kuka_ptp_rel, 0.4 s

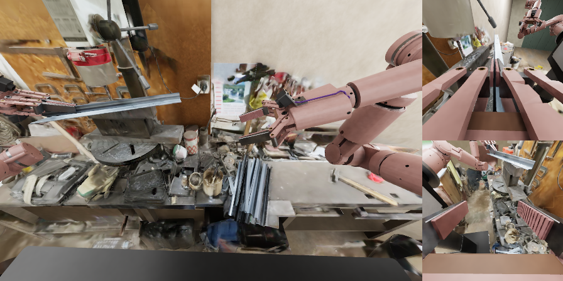R joints -29 81 105 -123 87 118 5, 335 -65 555, 11 88 -47, 99 -13 0, 81. L joints -131 -52 36 -112 -114 121 4, 403 391 566, 32 -89 -33, -94 -35 1, 3. Torso joints 270. Base. Head 0 41. Camera 60 -2 758, 75 1 -66, 3 -100 1

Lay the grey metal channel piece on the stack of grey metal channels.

L: PTP_REL {A1 -0.42, A2 -1.47, A3 1.94, A4 -0.36, A5 1.37, A6 -0.52, A7 -0.12}
L: GRIP(0.0)
SET_base({forward 0.1, left 0.0, turn_left 0.05})
